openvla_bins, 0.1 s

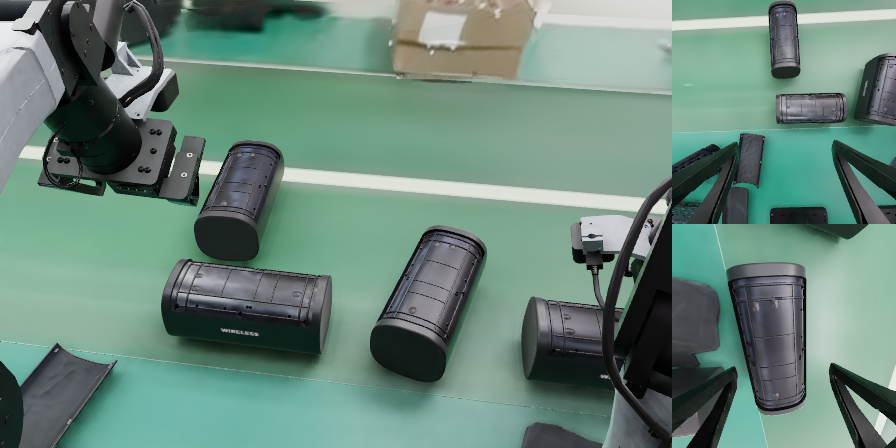R 343 89 704, -11 68 73, 20 -70 68, 98. L -196 -36 626, 6 38 92, 99 12 -11, 98. Camera 647, 0 -76 -64

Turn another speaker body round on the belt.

126 127 128 128 135 135 255 131 125 139 129 127 129 255
